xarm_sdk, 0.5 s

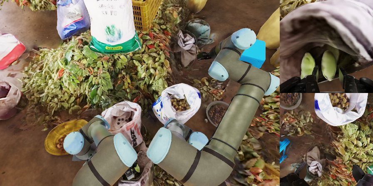R 428 -405 778, 48 -2 -88, -2 100 -3, 88. L -133 52 245, -20 -13 -97, -49 87 -1, 43. Camera -147 -22 1421, 48 0 -88, 0 -100 0
right.set_servo_cartesian([427.6, -405.0, 778.1, -178.1, 28.5, -178.0])
right.set_gripper_position(850)
left.set_servo_cartesian([-132.7, 51.7, 245.4, -179.2, -13.7, -150.9])
left.set_gripper_position(420)

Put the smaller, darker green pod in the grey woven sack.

right.set_servo_cartesian([427.4, -404.9, 777.9, -178.1, 28.5, -178.0])
left.set_servo_cartesian([-99.2, 55.5, 339.2, -179.2, -13.7, -151.0])
